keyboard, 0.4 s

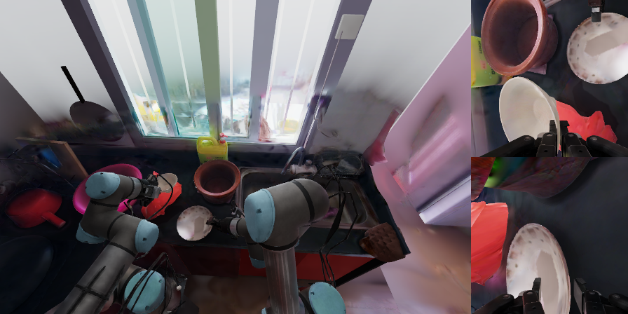R -115 929 419, -71 63 33, 61 77 -16, 42. L -336 693 463, 12 86 50, -19 52 -84, 7. Camera 1113, 1 72 70, 100 -1 0

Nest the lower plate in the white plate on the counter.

R> d52 r53 s3 k2 e1 l3 L> x7
